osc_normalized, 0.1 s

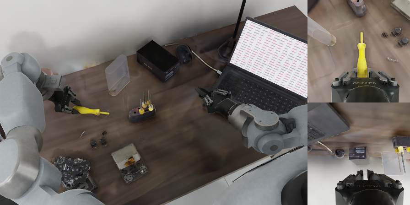R 460 -134 141, 89 14 -42, -16 99 0, 11. L 620 246 28, -1 -38 -92, -83 53 -20, 25. Camera 5 233 971, 48 -22 -85, -41 -91 0

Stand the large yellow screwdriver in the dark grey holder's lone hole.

[0.000, 0.000, 0.000, 0.000, 0.000, 0.000, 0.76, 0.004, -0.001, 0.033, 0.004, -0.001, -0.002, 0.76]
